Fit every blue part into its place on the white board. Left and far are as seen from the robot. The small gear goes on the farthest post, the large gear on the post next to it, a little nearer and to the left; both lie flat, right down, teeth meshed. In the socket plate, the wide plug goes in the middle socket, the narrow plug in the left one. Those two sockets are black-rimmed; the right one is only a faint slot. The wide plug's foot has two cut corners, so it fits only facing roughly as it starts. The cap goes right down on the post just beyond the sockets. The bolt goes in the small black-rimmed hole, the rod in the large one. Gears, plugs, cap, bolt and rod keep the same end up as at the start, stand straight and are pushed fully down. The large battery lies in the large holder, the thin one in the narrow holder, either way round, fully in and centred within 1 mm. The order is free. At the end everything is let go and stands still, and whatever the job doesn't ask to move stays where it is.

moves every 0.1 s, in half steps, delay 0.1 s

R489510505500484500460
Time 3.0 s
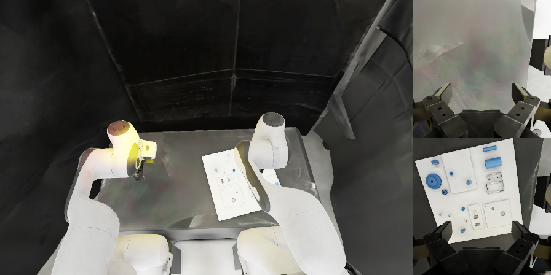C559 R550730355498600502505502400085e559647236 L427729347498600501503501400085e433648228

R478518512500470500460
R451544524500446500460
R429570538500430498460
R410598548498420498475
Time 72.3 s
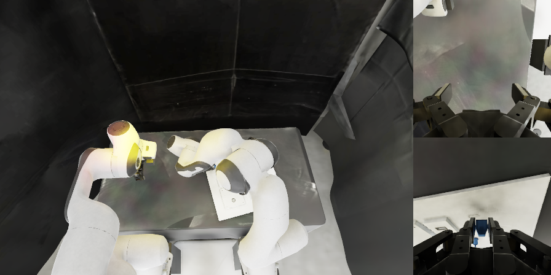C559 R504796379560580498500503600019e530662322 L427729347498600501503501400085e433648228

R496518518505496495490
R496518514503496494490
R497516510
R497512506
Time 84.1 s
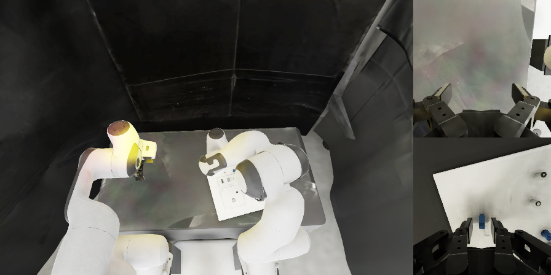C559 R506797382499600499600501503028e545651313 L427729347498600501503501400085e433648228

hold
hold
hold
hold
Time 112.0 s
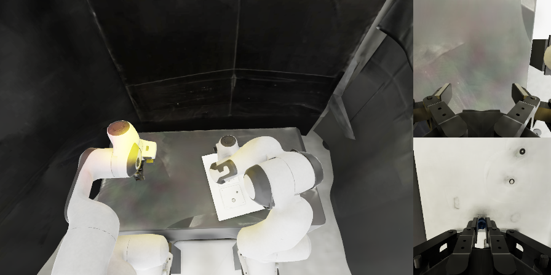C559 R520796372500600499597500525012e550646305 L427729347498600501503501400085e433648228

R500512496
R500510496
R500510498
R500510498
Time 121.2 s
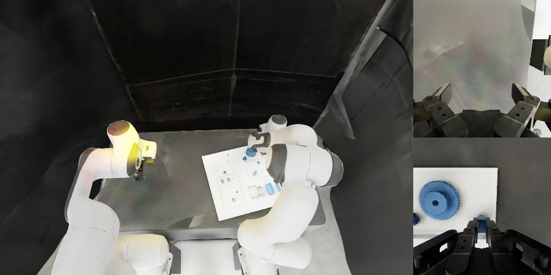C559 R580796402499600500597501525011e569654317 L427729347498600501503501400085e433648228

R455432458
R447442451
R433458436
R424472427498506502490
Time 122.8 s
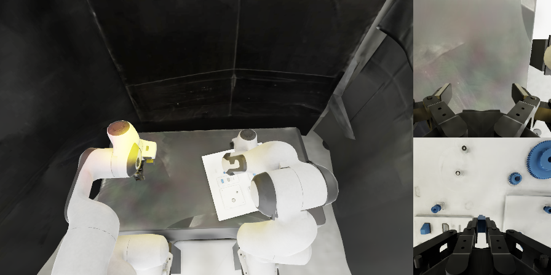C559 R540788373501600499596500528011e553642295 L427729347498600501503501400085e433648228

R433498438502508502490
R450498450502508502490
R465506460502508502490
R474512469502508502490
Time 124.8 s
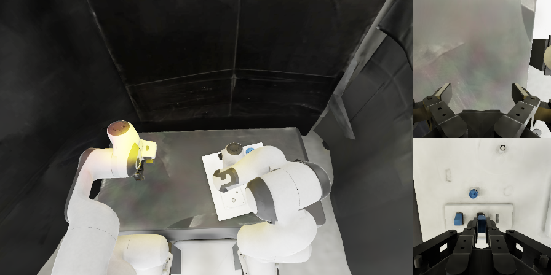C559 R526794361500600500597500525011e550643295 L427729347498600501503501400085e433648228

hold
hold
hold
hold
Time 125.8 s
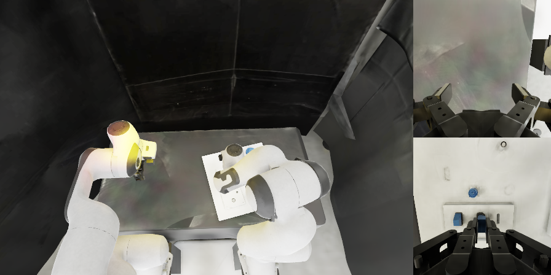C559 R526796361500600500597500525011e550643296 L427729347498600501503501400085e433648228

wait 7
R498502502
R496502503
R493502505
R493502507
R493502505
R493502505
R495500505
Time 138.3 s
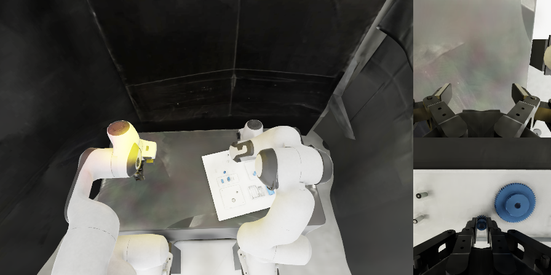C559 R551797395500600500597500525014e561651314 L427729347498600501503501400085e433648228

R494448501
R465444508
R436446513
R428458512
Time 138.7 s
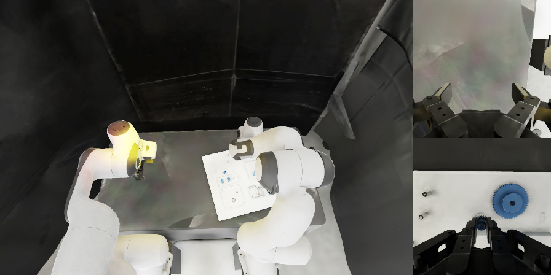C559 R550792395501600500597499526014e559650312 L427729347498600501503501400085e433648228

R413474518
R411488520
R413498522
R429502520
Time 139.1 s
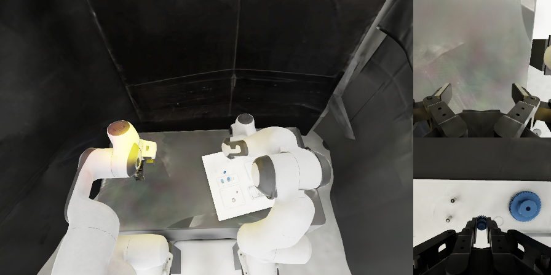C559 R540787396502600501596498526014e556648309 L427729347498600501503501400085e433648228

R439510521
R449518522
R455522523
R459524521
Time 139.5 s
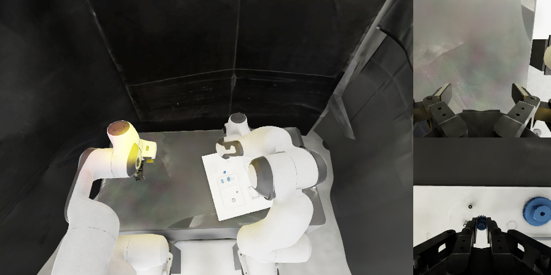C559 R532786397501600501597498526014e554649310 L427729347498600501503501400085e433648228

R463522522
R467520520
R474522519
R480526518
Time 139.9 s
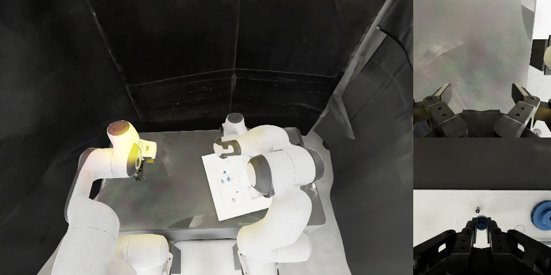C559 R529788398501600500597499526014e554650312 L427729347498600501503501400085e433648228

R484530516
R486526516
R488522517
R488516519
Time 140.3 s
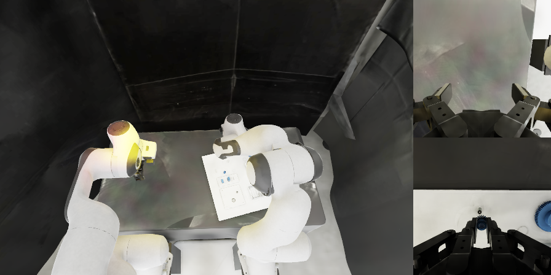C559 R528790398501600499597499525014e554651314 L427729347498600501503501400085e433648228

R487514521
R487512521
R487512521
R488512519
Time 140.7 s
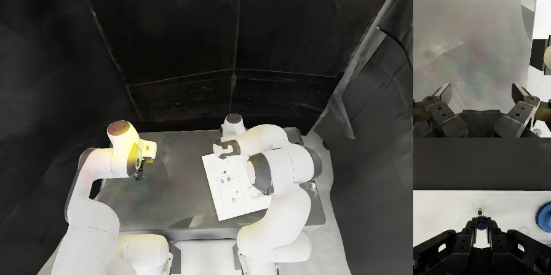C559 R528790398501600499597500525014e554651315 L427729347498600501503501400085e433648228

R492512513
R495508507
hold
hold
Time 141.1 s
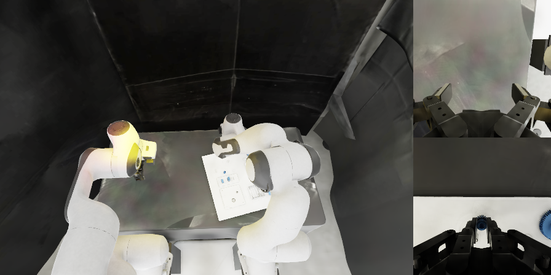C559 R526792400499600499597501525014e554653317 L427729347498600501503501400085e433648228

R502494498
R502494496
R502494496
R502494496
R502494496
R502494496
R502494496
R502494496
R502496496
R503496494
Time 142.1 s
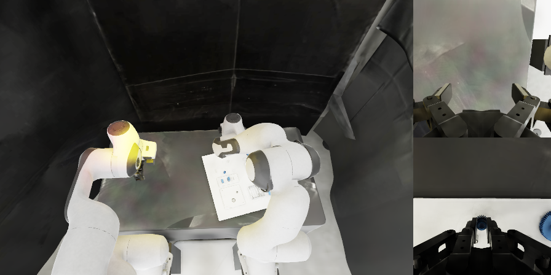C559 R526792401499600500597501525014e554653317 L427729347498600501503501400085e433648228

R503498494
R503500492
R503502494
R500502496
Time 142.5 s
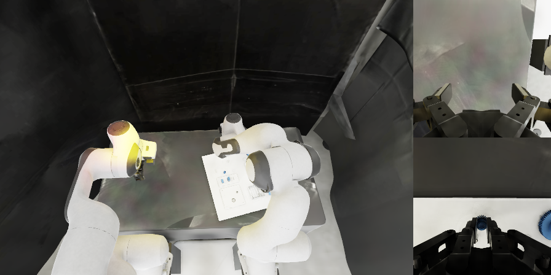C559 R526792400499600500597501525014e554653317 L427729347498600501503501400085e433648228

hold
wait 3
R500506500498500498490
R500512500
R500512500
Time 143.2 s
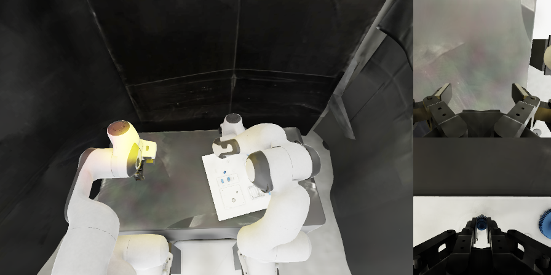C559 R527792400500600500597500525014e554653317 L427729347498600501503501400085e433648228

R500512500
R500510500
R500510502
R500510502
R498510502
R498508504
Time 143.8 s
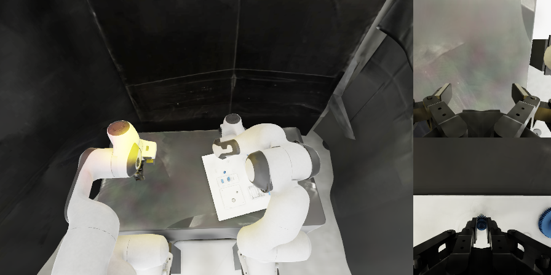C559 R527793399501600499597499525014e553653317 L427729347498600501503501400085e433648228

R498506504
R497502506
R497502506
R497502506
R498502504
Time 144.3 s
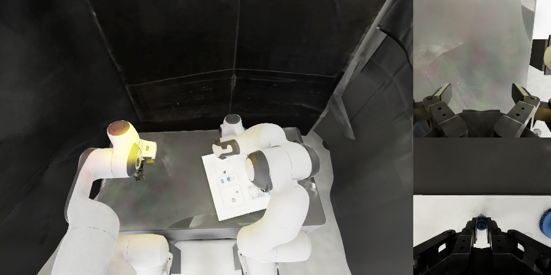C559 R527793400501600499597500525014e553653317 L427729347498600501503501400085e433648228

R498502504
R498500504
R498498504
R497496506
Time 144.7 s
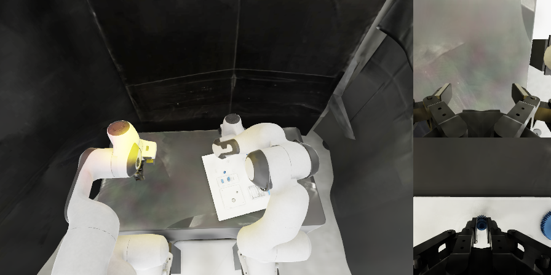C559 R526794400500600499597500525014e553654318 L427729347498600501503501400085e433648228

R497496506
R497496508
R497496506
R497496506
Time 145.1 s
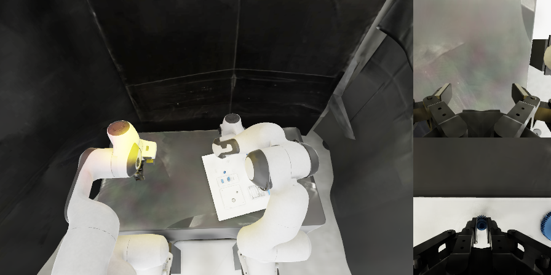C559 R526794400501600498597500525014e553654318 L427729347498600501503501400085e433648228

R497494506
R497494506
R497494506
R497494506
R497494506
R497496506
R497496506
R497496506
R498502504
R498510504
R500516502
R500522500
R500522500
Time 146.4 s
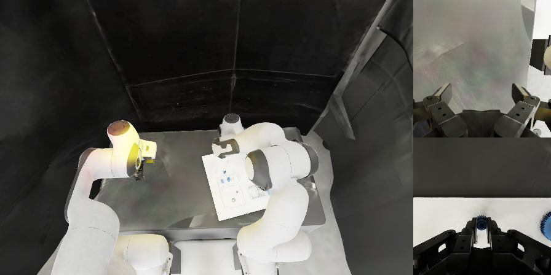C559 R526794400501600498597499525014e553654319 L427729347498600501503501400085e433648228

R500524500
R500526500
R502524498
R502524498
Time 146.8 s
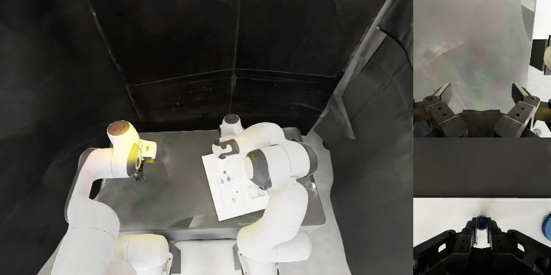C559 R526796400501600498597499525014e553655319 L427729347498600501503501400085e433648228

R502524498
R502524498
R502520498
R502518498
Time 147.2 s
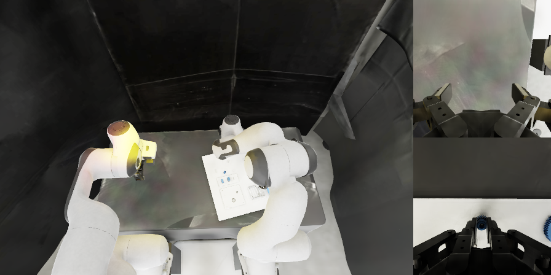C559 R526797400501600498597499525014e553655320 L427729347498600501503501400085e433648228

R502516498
R502514498
R502514498
R500512498
R500510498
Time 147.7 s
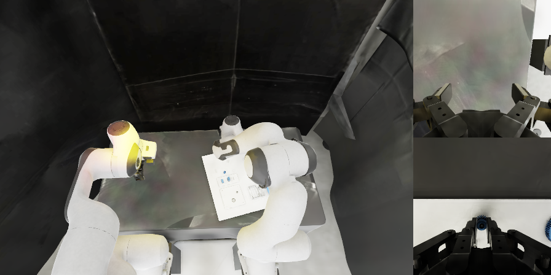C559 R526798400501600499597499525014e553656321 L427729347498600501503501400085e433648228

R500510498
R500504498500500500514
R500500498500500500514
R500500498500500500514
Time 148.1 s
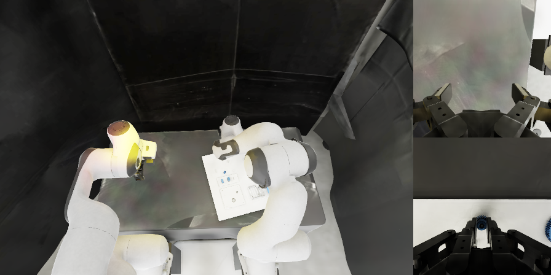C559 R526798400501600499597499525017e553656321 L427729347498600501503501400085e433648228

R502500498498500500508
R505488493
R505478491
R506464487
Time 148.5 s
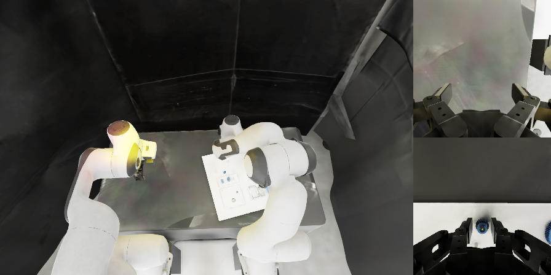C559 R526797402500600500597500525029e553656321 L427729347498600501503501400085e433648228

R506452483
R532448482494500497521
R557444481494500499521
R599454484494500499520
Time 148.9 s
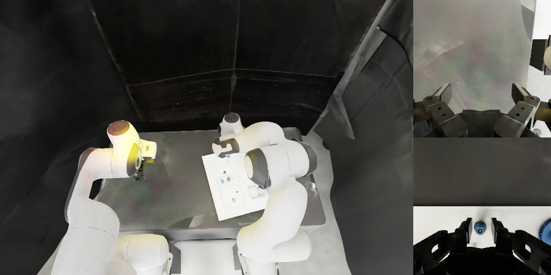C559 R527794404501600501597498525035e554655320 L427729347498600501503501400085e433648228

R635466486494498501507
R655478486494498503500
R655488482491498505500
R629498479491498505500
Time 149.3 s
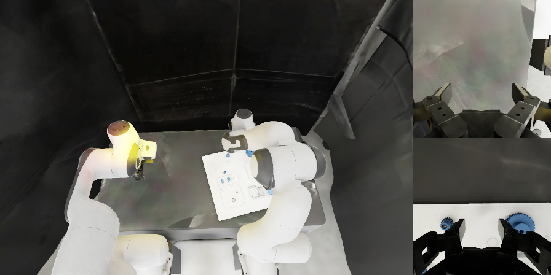C559 R548790408503600502597497524049e559653317 L427729347498600501503501400085e433648228

R601504478493498505500
R557512477493496507500
R525520479493496507500
R502518480495496507500
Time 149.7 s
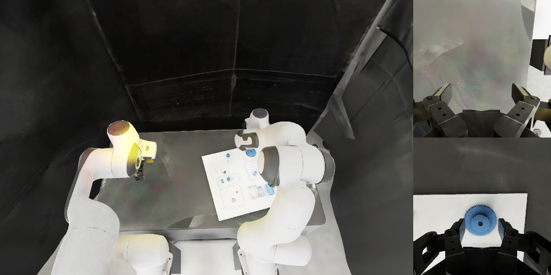C559 R562791407504600501597496524049e563654317 L427729347498600501503501400085e433648228

R496514483495498507500
R496506483495498507500
R498502484495498507500
R498498486497498508500
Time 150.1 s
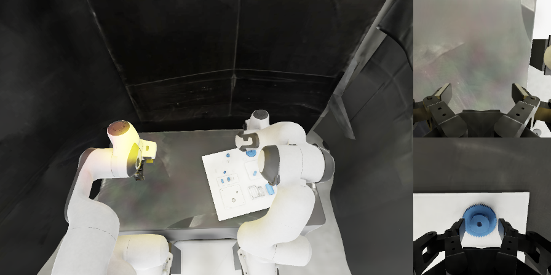C559 R562793407503600501597497524049e564654318 L427729347498600501503501400085e433648228

R498498486497498508500
R498498486497496506500
R500498486
R500498486
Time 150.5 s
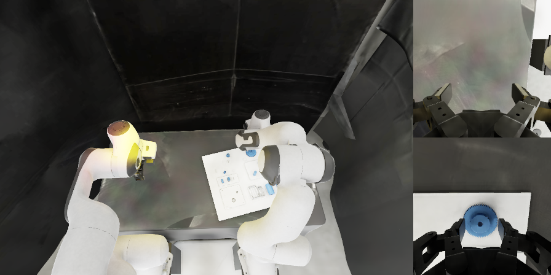C559 R562793407501600501597499525049e564654318 L427729347498600501503501400085e433648228

R497498488
R495496489
R497494492
R499494494
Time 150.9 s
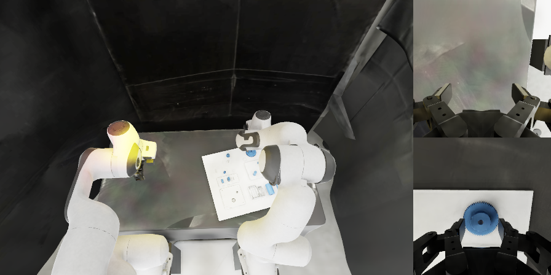C559 R562794406500600500597500526049e564654318 L427729347498600501503501400085e433648228

R500492496
R502492496
R502494498
hold
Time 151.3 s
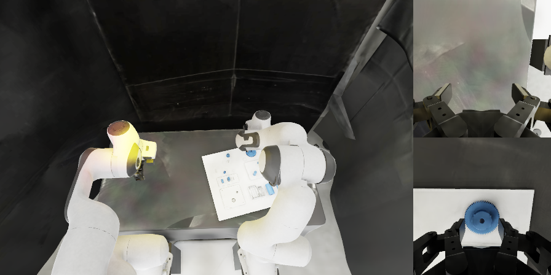C559 R561793405500600500597500526049e564654318 L427729347498600501503501400085e433648228

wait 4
R500510502
R500516502
R500520502
R500524504
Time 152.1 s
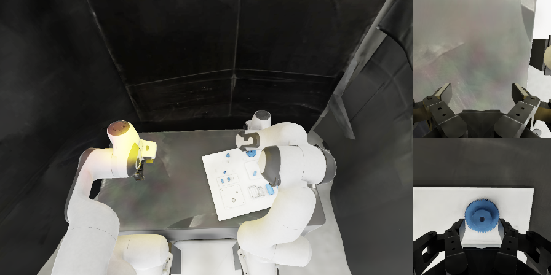C559 R561793405500600499597500526049e564654317 L427729347498600501503501400085e433648228

R501528508
R501532510
R501532512
R502528514
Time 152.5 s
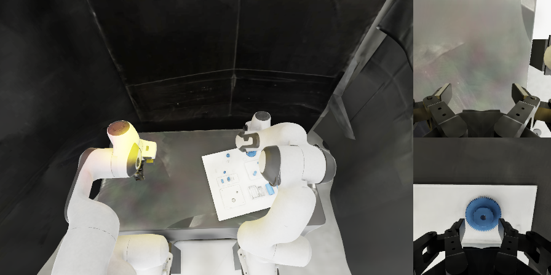C559 R561794403500600498597500526049e564654318 L427729347498600501503501400085e433648228

R502522514
R504518517
R504516517
R504516517
